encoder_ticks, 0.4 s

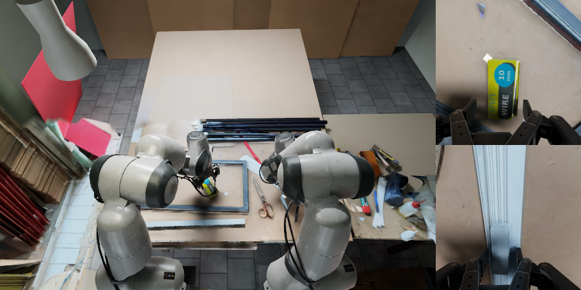R joints 7 20 -12 -138 -17 148 -39, 439 -324 32, -17 -21 -96, 77 -64 0, 45. L joints -2 20 -16 -135 -4 148 -47, 445 75 50, -15 -9 -98, 54 -84 0, 72. Camera -87 2 1205, 55 2 -83, 0 -100 -2
2133,2279,1915,476,1851,3727,1603,45,2023,2279,1865,510,1999,3732,1517,72

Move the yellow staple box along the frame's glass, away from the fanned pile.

2071,2186,1879,465,1875,3658,1564,44,2011,2343,1881,531,2023,3772,1527,72
